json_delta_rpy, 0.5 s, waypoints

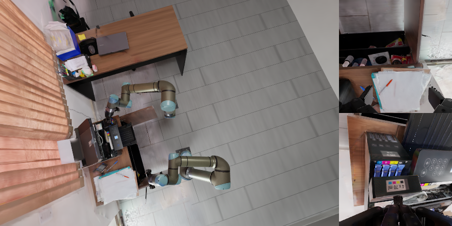R 641 -208 207, 54 38 -75, -26 92 28, 0. L 375 372 290, 46 3 -89, -1 100 3, 88. Camera 129 156 1727, -5 -19 -98, -97 25 0

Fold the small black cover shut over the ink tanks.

{"right": {"position": {"x": -10.6, "y": -1.8, "z": -8.8}, "rotation": {"roll": -0.1, "pitch": 0.0, "yaw": -0.1}}}
